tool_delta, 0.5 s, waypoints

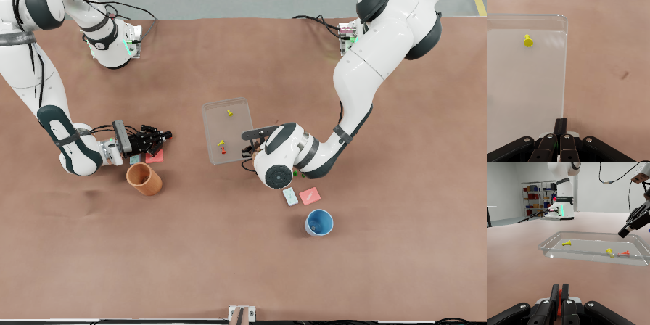R -298 1013 488, 90 19 40, 41 0 -91, 7. L 30 1008 440, -13 79 60, 98 0 20, 2. Camera 1037, -2 94 35, 100 2 0

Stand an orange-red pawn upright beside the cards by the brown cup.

R501495496506500500493 L500500500500500500498
